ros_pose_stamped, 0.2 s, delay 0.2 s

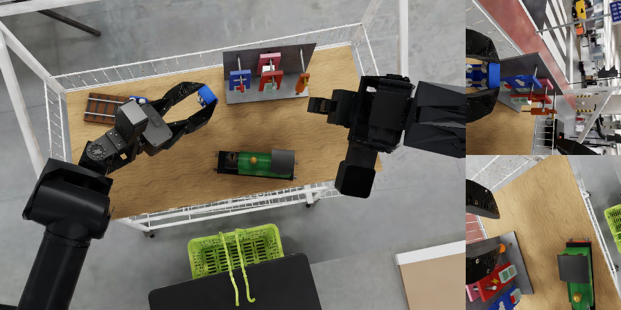R 431 -267 194, 37 2 -93, 35 92 16, 40. L 528 -53 154, 42 -86 -31, -91 -41 -10, 38. Camera 205 -27 979, 23 -6 -97, -24 -97 0
right_pose: {position: {x: 0.4315, y: -0.2673, z: 0.1940}, orientation: {x: 0.193, y: 0.963, z: 0.047, w: 0.183}}
right_gripper: {position: 0.0402}
left_pose: {position: {x: 0.5275, y: -0.0528, z: 0.1538}, orientation: {x: 0.662, y: -0.464, z: 0.514, w: 0.286}}
left_gripper: {position: 0.0380}

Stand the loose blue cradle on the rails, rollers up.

right_pose: {position: {x: 0.3924, y: -0.2789, z: 0.1820}, orientation: {x: 0.316, y: 0.936, z: 0.107, w: 0.108}}
right_gripper: {position: 0.0485}
left_pose: {position: {x: 0.5317, y: -0.0508, z: 0.1758}, orientation: {x: 0.591, y: -0.592, z: 0.489, w: 0.247}}
left_gripper: {position: 0.0000}
